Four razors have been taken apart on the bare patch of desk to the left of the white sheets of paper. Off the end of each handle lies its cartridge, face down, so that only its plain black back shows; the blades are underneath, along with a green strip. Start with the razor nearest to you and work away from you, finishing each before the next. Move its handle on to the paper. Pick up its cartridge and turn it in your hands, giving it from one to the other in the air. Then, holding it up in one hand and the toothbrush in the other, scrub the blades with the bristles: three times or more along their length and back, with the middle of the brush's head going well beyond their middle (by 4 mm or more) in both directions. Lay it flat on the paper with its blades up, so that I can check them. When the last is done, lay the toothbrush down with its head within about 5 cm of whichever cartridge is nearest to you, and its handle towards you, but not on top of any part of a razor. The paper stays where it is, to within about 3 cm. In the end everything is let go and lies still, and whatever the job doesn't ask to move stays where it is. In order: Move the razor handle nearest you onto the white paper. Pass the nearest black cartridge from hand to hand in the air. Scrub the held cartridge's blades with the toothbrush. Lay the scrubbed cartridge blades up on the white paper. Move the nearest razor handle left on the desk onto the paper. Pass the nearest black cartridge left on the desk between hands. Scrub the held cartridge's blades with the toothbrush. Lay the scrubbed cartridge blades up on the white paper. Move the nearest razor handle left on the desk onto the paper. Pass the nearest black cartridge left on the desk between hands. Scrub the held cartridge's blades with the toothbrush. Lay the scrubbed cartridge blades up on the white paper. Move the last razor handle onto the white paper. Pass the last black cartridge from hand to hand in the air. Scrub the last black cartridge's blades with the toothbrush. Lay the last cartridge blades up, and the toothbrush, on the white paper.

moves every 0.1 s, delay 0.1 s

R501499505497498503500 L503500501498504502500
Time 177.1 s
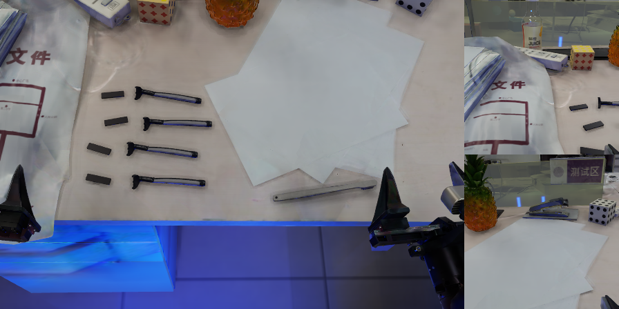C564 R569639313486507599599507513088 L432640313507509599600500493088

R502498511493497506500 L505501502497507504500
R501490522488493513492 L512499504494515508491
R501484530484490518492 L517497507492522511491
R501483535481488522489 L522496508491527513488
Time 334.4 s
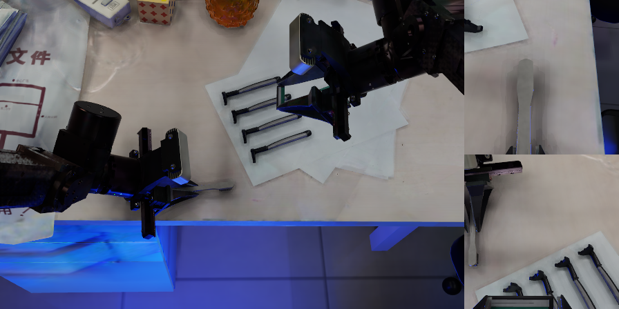C564 R527641340424565504506500600037 L498675319583555510513499401010

L499501500500500500491
L498494500
L498487500
L498473501
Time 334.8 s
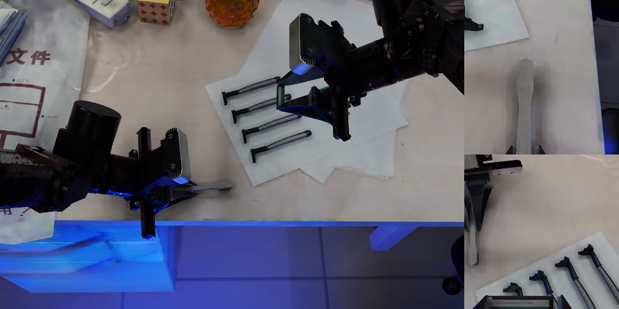C564 R527641340424565504506500600037 L497674319582557511514499401010

L500459504500503498491
L502450515501506498491
L503449520500509499491
L504449523499511499491
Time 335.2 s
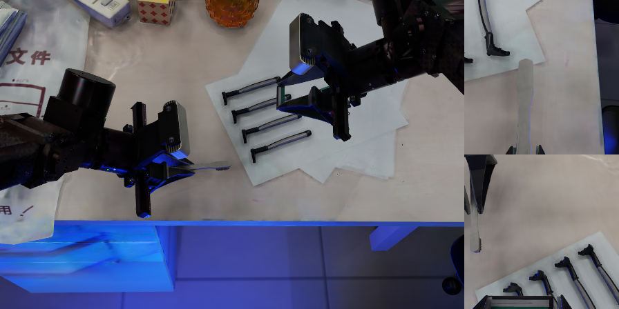C564 R527641340424565504506500600037 L496661325580559510512501401010

L505451522498512500491
L506453521498511500491
L507453520498511499491
L513463514498509498491
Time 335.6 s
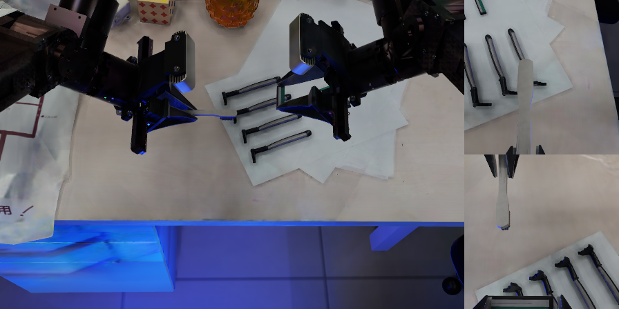C564 R527641340424565504506500600037 L497644338578563503502501400010

L519472508497506497491
L520481502498504496491
L517485500499503495491
L510489499499502495491
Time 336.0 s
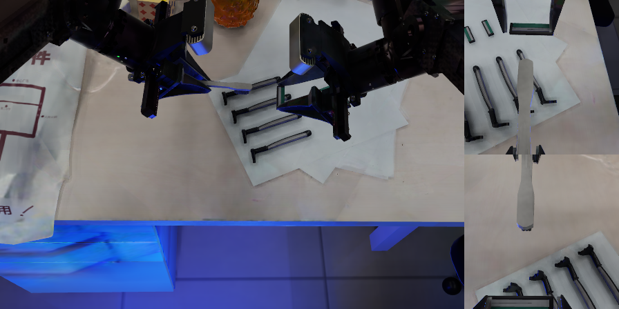C564 R527641340424565504506500600037 L502637342577564498497500400010

L506491498499501496491
L505491498499502496491
L505490498499502496491
L505491498500502496491
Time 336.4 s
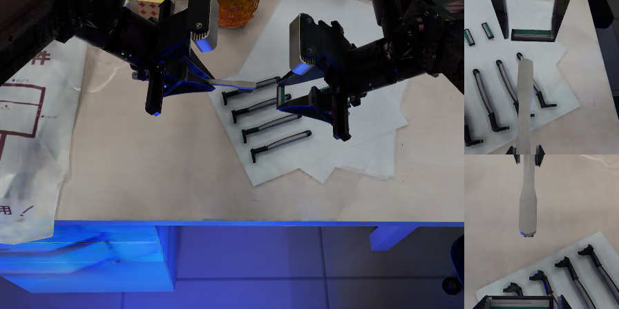C564 R527641340424565504506500600037 L503636343577564497497499400010

L505491497500502495491
L505492498500501496491
L503494498500501497491
L501496499
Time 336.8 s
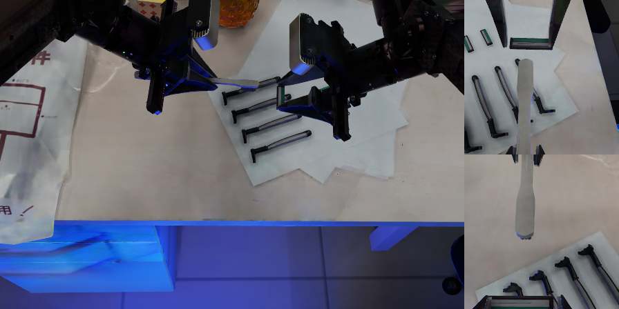C564 R527641340424565504506500600037 L504635342579562496496499400010

L500497499
L500498500
hold
hold
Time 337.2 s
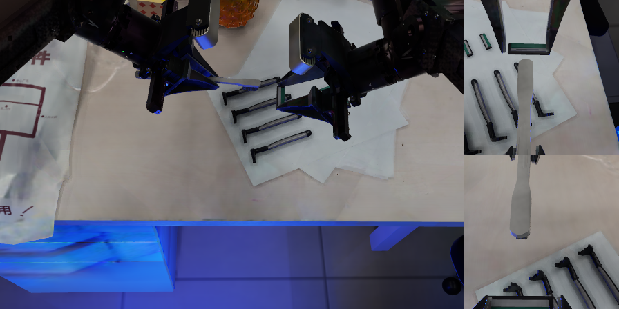C564 R527641340424565504506500600037 L504634342579561496495499400010

hold
L506500500
L513499500501500501491
L519501499502501502491
L520506500502500503491
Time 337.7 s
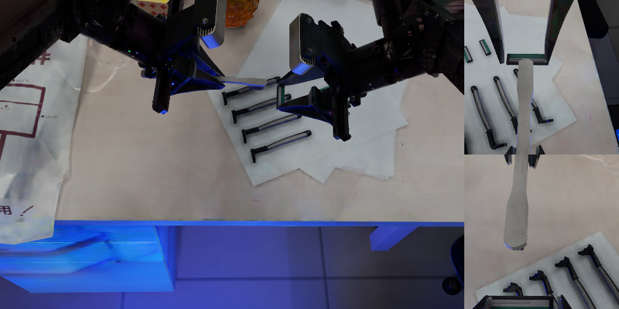C564 R527641340424565504506500600037 L507633341580560496494500400010

L516511502501499503491
L513511503501499503491
L508511504
L505511503
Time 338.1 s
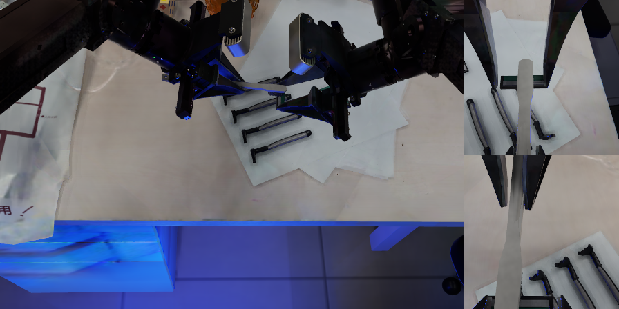C564 R527641340424565504506500600037 L513635341579562496493501400010

L502510506
L501511508
L500509510
L500506511
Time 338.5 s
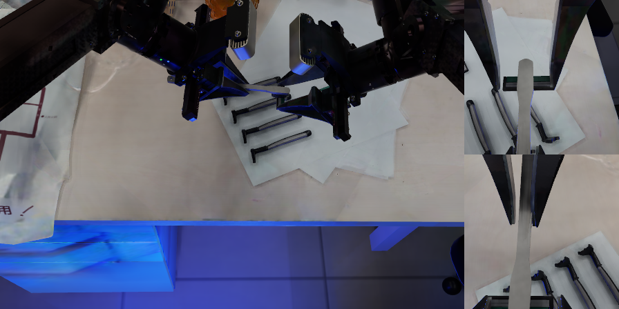C564 R527641340424565504506500600037 L515637342579562496493501400010

L499505505
L498505499
L498505493
L497505489
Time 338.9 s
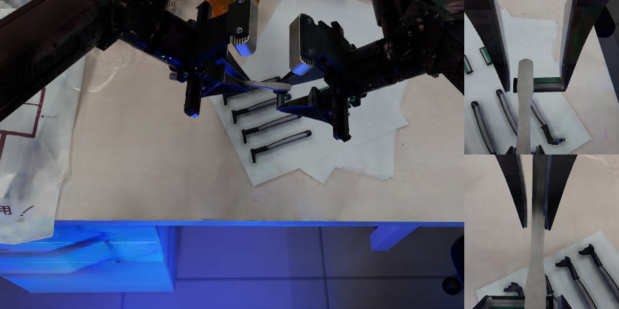C564 R527641340424565504506501600037 L515638343579561496493502400010

L497504488
L498504488
L499504494
L500504499
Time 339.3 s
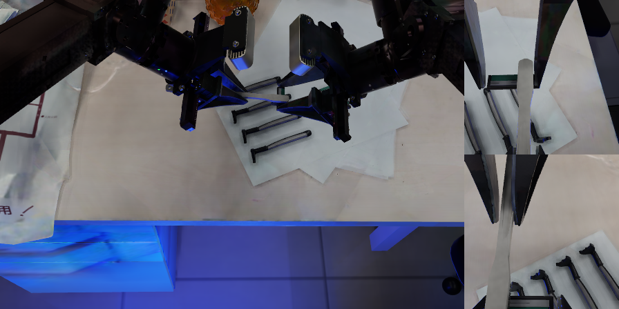C564 R527641340424565504506501600037 L514638339579561496493502400010

L499504506
L499504511
L499504515
L499505515
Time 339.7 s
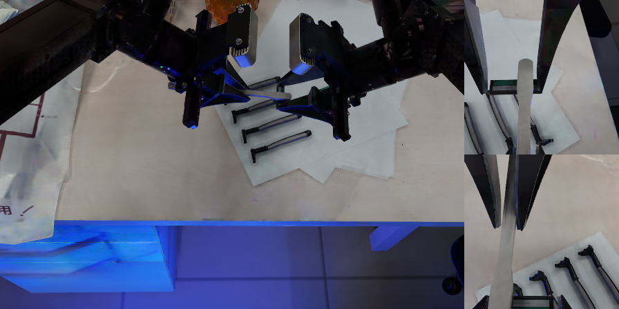C564 R527641340424565504506500600037 L515637340579561496493502400010

L499505512
L499505508
L499505502
L499505497
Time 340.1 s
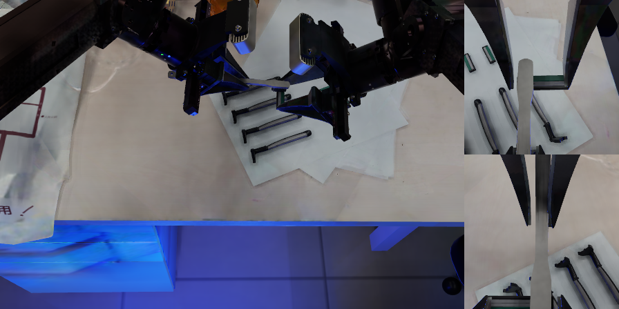C564 R527641340424565504506500600037 L514638344579562497494502400010

L498505492
L498505487
L499505486
L499504488
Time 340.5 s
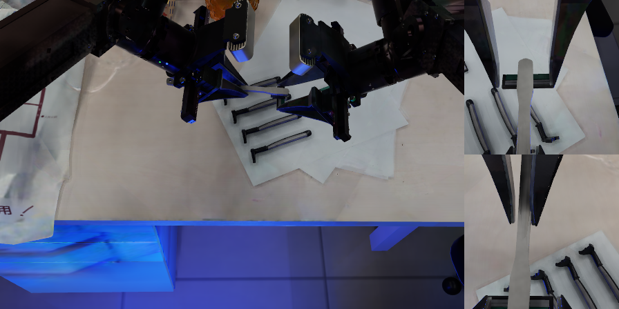C564 R527641340424565504506501600037 L514638341579561496493502400010

L499504494
L499504499
L499504506
L499504510
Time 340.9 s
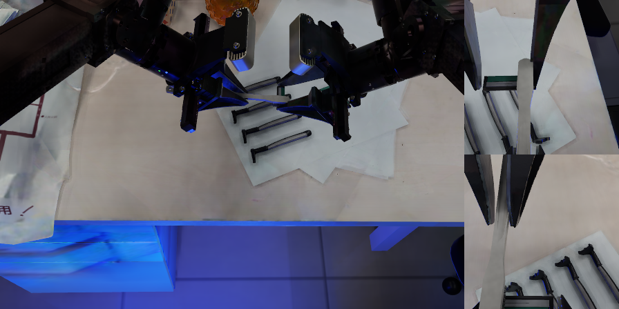C564 R527641340424565504506500600037 L514638338579561496493502400010

L499504514
L499505515
L499505513
L499505509
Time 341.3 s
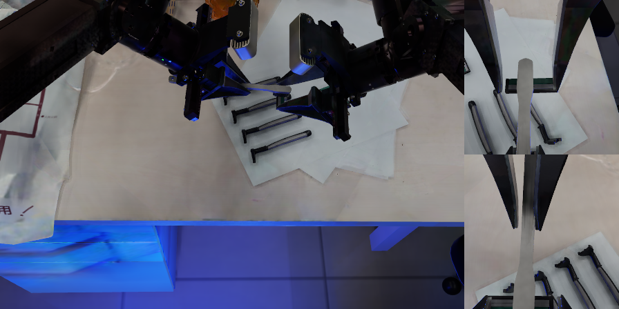C564 R527641340424565504506500600037 L515638343579562496494502400010

L499505502
L499505497
L499505492
L498505487
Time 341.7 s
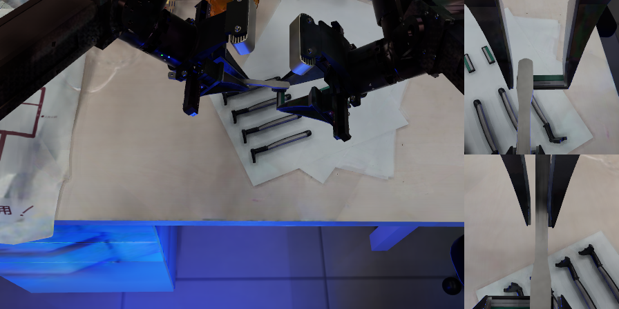C564 R527641340424565504506501600037 L514638344579561496494502400010

L499504486500500503491
L498504488500499503491
L498504494500499503491
L499504499
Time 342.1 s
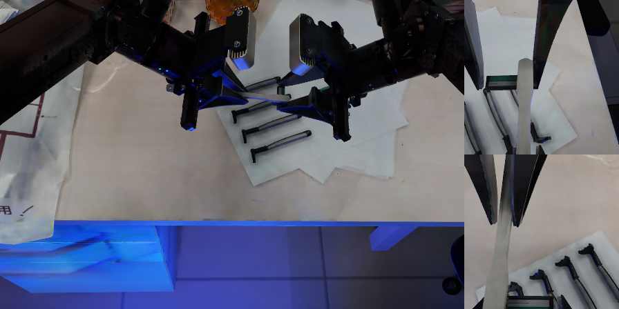C564 R527641340424565504506500600037 L514638339578562495493502400010

L499504505
L499504510
L500505514
L499506515
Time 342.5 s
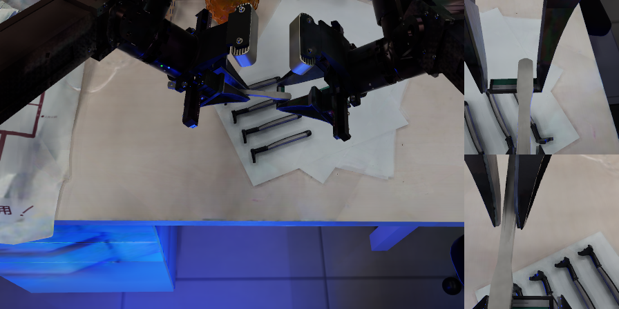C564 R527641340424565504506500600037 L515637340578562496493502400010

L498505512
L499505509
L499505503
L499505497
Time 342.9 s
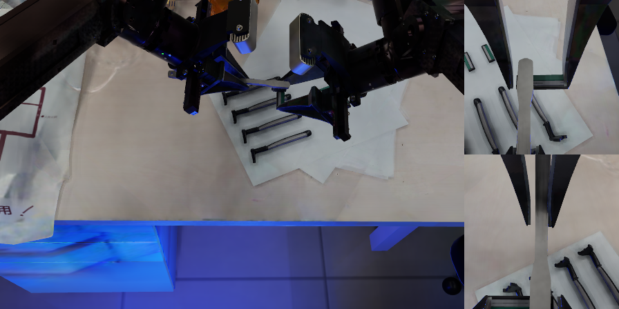C564 R527641340424565504506500600037 L514638344578563496494502400010

L498505491
L498505487
L499505487
L499504488
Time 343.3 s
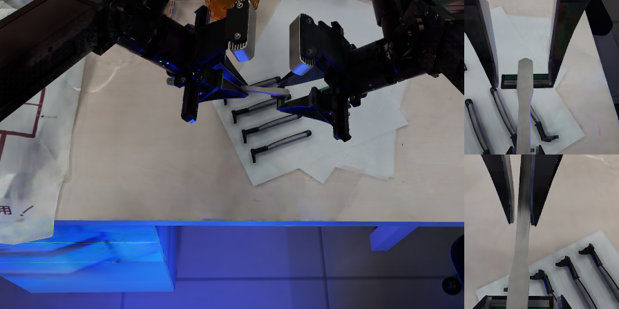C564 R527641340424565504506501600037 L514638341578562495493501400010

L498504494
L499504499
L499504506
L499504510
